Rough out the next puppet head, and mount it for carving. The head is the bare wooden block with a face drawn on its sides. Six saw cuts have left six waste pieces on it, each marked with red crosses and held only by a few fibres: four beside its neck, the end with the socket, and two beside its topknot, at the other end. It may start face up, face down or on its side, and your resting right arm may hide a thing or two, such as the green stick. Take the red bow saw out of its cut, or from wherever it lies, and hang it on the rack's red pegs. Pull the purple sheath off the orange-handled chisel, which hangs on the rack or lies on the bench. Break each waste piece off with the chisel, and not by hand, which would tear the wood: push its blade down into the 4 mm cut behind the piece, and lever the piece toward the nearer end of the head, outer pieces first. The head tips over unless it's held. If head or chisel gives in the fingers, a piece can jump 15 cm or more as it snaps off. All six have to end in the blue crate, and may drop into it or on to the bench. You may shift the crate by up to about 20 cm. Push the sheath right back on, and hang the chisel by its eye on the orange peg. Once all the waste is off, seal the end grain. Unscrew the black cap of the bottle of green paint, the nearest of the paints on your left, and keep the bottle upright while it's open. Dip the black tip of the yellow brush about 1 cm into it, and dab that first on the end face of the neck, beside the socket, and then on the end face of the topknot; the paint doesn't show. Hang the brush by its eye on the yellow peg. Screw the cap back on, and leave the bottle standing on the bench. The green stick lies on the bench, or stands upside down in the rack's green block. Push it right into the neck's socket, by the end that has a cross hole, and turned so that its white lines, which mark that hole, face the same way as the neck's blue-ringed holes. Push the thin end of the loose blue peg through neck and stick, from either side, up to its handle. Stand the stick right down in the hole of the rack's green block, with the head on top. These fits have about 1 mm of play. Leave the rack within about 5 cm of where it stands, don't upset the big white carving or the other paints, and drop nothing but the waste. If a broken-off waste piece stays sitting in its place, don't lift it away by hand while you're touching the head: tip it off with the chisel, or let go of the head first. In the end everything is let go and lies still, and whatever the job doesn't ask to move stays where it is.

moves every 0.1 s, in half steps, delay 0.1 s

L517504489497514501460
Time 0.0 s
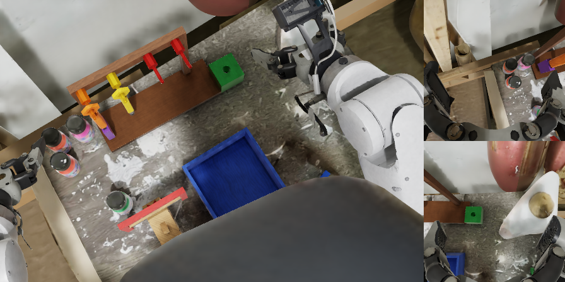C578 R529703341455555571585501553121e589700232 L419703295480561576597500525121e458696177

L535508478495528502460
L538512469492532504460
L537512466492534504460
L537510466493534502460
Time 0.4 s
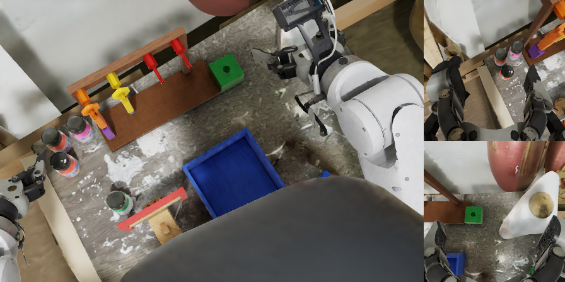C578 R529703341455555571585501553121e589700232 L427705291495564577600502505070e454694173

L536510468490534503474
L538510469492534504489
L538510471492534504500
L538512469492532504500e452478473
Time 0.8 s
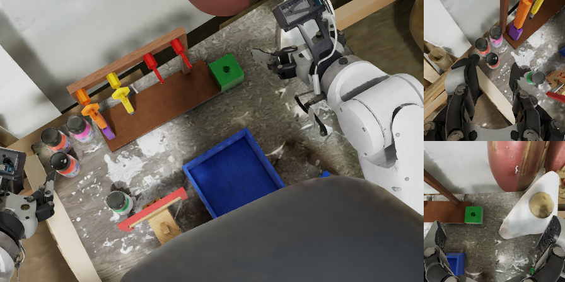C578 R529703341455555571585501553121e589700232 L436707284513568572598503479037e448691167

L538512469492534504500e445474475
L543514468492536504500
L540514469492534504500
L541514467491534501500
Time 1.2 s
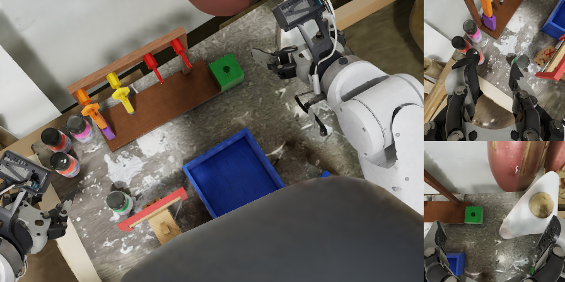C578 R529703341455555571585501553121e589700232 L445709278529572564589504455036e438687163

L538514469491534501500e432460489
L538512471492534504500e424452493
L539514467492536506500
L524508481495522502500
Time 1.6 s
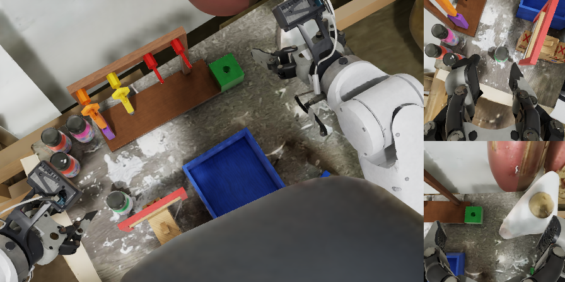C578 R529703341455555571585501553121e589700232 L453711271542575550575502434036e427680162

L518506485495516502500e460472505
L523508482495522502500e453466507
L524508481495522502500
L514506490497512501500
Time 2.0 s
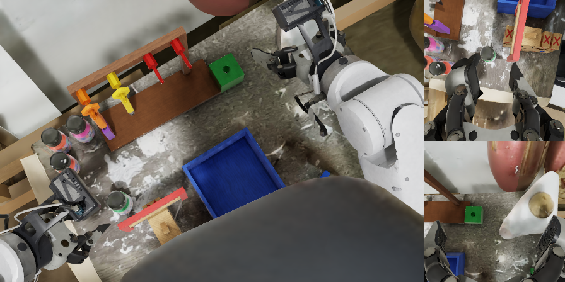C578 R529703341455555571585501553121e589700232 L458713267548578541564500423036e420675164

L511504491497510501500
L512504489497512501500e470474507
L511504491497510501500e468470508
L507506492497508501500
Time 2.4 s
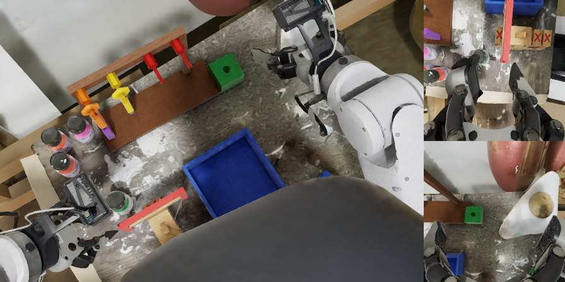C578 R529703341455555571585501553121e589700232 L461713265551578536558500418036e416672165

L509504492498510499500
L511504491498510499500
L509504492497508501500e478478509
L506502496e479478506
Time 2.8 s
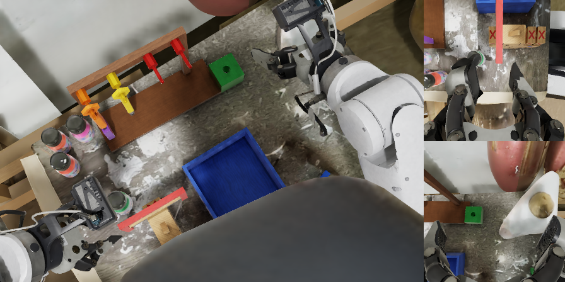C578 R529703341455555571585501553121e589700232 L463714263553579531552498415036e414670167

hold
hold
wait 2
L511520506
L522540510502500501500
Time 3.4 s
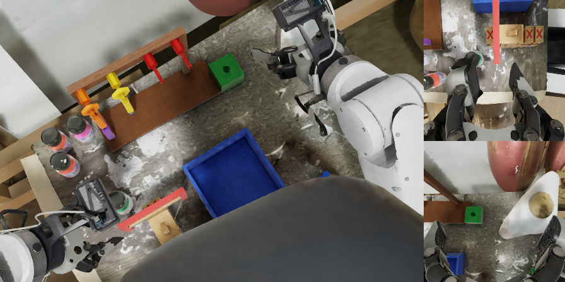C578 R529703341455555571585501553121e589700232 L464715263553579530551499414036e412669168

L533546509
L533546507503500499500e513516506
L524532504e496498507
L511518499
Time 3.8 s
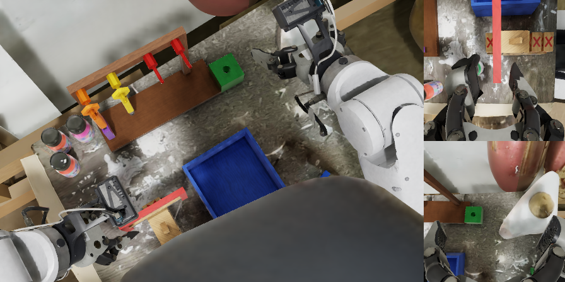C578 R529703341455555571585501553121e589700232 L469723265553579532552500414036e415673169

L502506501499502502464
L502502501500500500464
L502500501500500500478
L502500501500500500490
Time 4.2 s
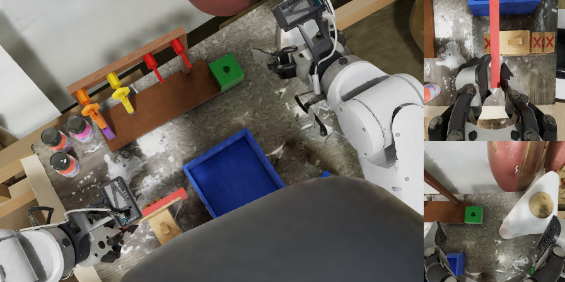C578 R529703341455555571585501553121e589700232 L470725265552579532551501414011e415673169

L502500501500500500490
L502500501500500500490
L500480500
L500462500
L499448502e470468509
L500446500e467466510
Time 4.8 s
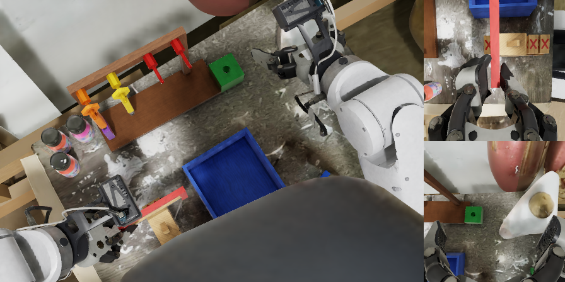C578 R529703341455555571585501553121e589700232 L470720265552579531552500414011e413672171

L507462528
L515478556499502502490
L519484563
L519482568501502503490
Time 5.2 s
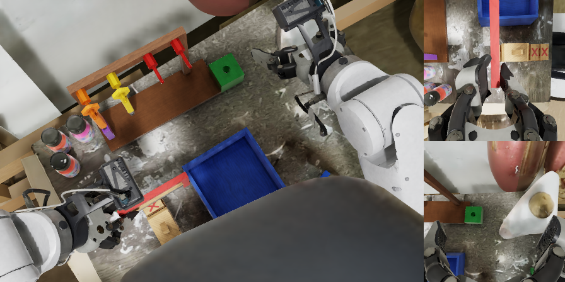C578 R529703341455555571585501553121e589700232 L471714272552580531551500414011e411671179

L519482570499502504490
L522480573e506502587
L514486545e495488553
L512488544501500503490
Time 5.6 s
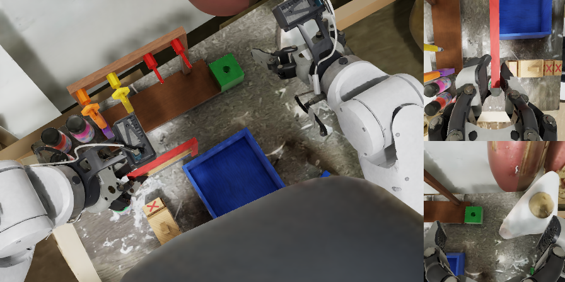C578 R529703341455555571585501553121e589700232 L475711285551581530551500414011e414674195

L514488558499500504490
L522482571
L514486545e499480552
L512488544499500502490e496472554
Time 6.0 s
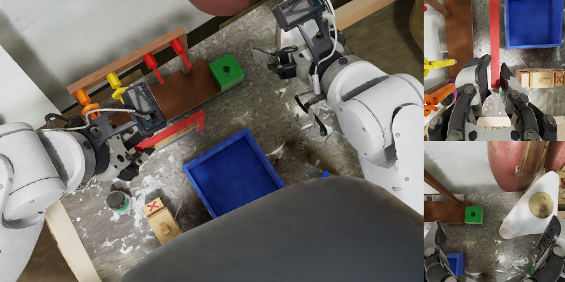C578 R529703341455555571585501553121e589700232 L478709296550582529551500414011e416673207

L509490554
L517486556499502504490
L514488545
L509492524e496474530
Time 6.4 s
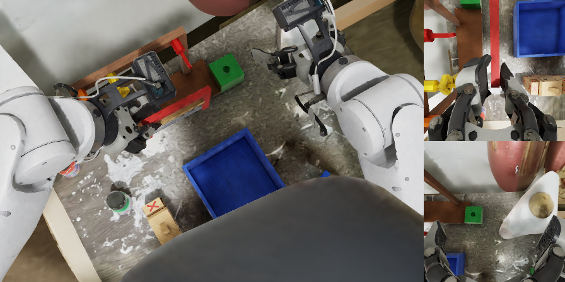C578 R529703341455555571585501553121e589700232 L480707306548583528551500414011e417669217

L506494519e490472524
L501496522
L507494523
L508494520
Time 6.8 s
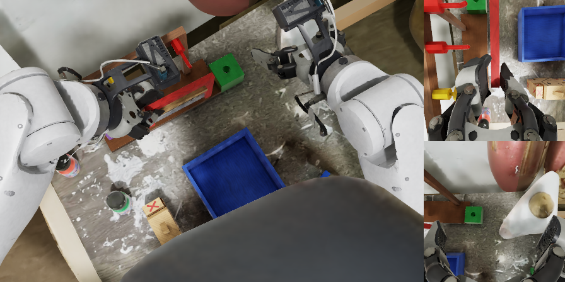C578 R529703341455555571585501553121e589700232 L481706310547584528551500414011e417665222

L506496515e498480518
L504496512499500502490e496478518
L500496513
L504496514
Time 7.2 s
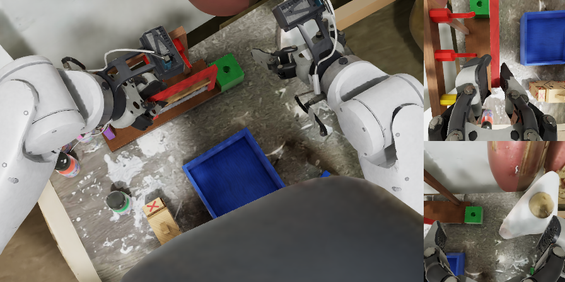C578 R529703341455555571585501553121e589700232 L482705313547584528551500414011e418663225

L505498510
L502498505
Le496490505
Le496490505
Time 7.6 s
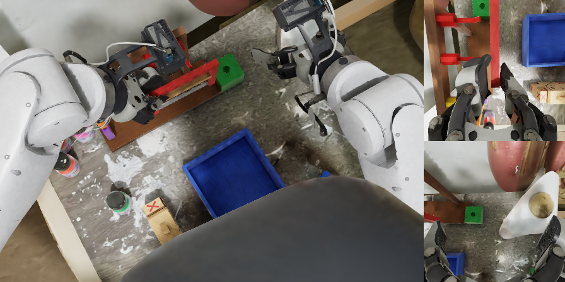C578 R529703341455555571585501553121e589700232 L483704315547584528551500414011e418662227

hold
hold
hold
L493496515500494500490
L486490529499488502490
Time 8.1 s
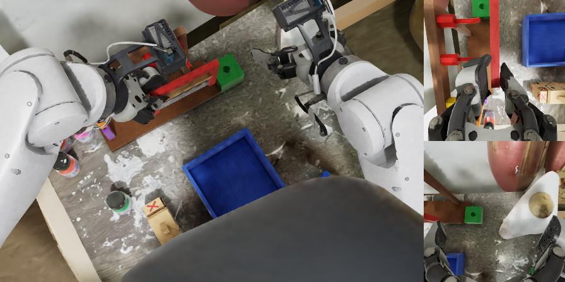C578 R529703341455555571585501553121e589700232 L483704315546584528551500414011e418661228

L492490523500492500490
L494494519
L489500520
L491498520
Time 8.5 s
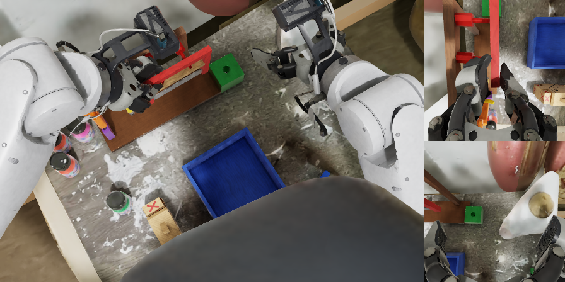C578 R529703341455555571585501553121e589700232 L480704320545584530555500417011e419660230

L492498516e501484511
L495498513e499484510
L496504507
L499510502
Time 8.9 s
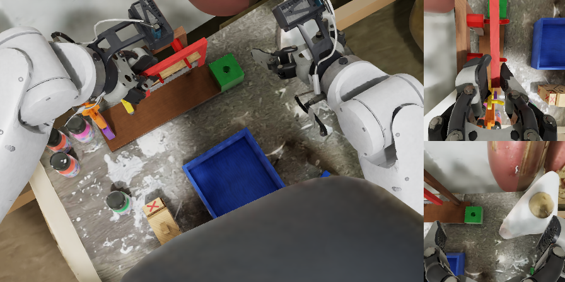C578 R529703341455555571585501553121e589700232 L479704323545584530555500417011e419658231

L502514501
L503514499
L503508499
L503504499
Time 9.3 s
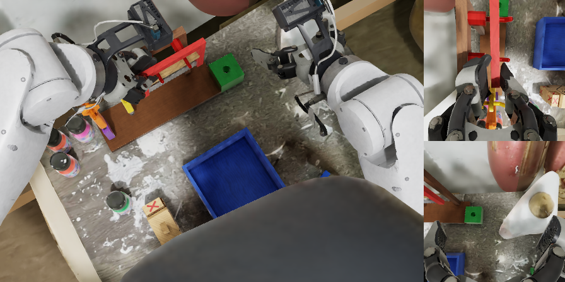C578 R529703341455555571585501553121e589700232 L478706323545584530555500417011e419658231

L503502499
L505502498
L505502498
hold
hold
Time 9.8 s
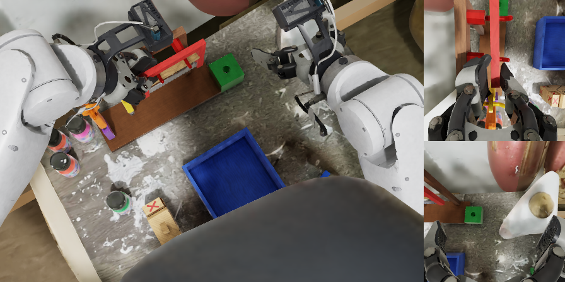C578 R529703341455555571585501553121e589700232 L478706323545584530555500417011e419659231

hold
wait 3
R492494499502498501500e508498503
R472482497509496505500e526496511
R444468490515492511500e550490519
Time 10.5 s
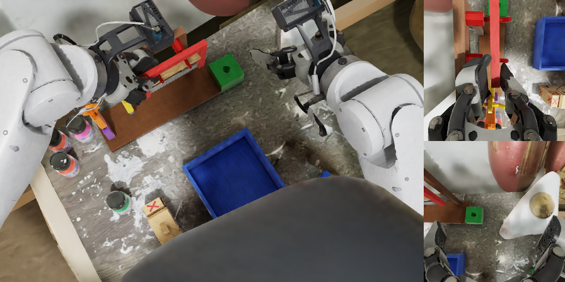C578 R528702341454553571585502553121e591700233 L479706323545584530555500417011e419659231

R427470473517486512500e571482528
R424482457518484510500e585472535
R433500441514486509500e594460540
R452522431511488506500e596450541
